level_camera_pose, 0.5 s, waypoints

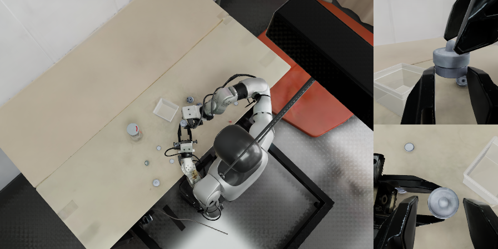R -4 1270 380, -68 72 -14, -20 1 98, 39. L -9 1305 374, -10 -19 98, 99 0 11, 26. Camera 1392, 0 96 28, 100 0 0
R499817345432572486480501598039 L498826344490481598599500511026

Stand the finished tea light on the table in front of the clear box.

R499819346431572487481499598022 L498826344491481598600500509000
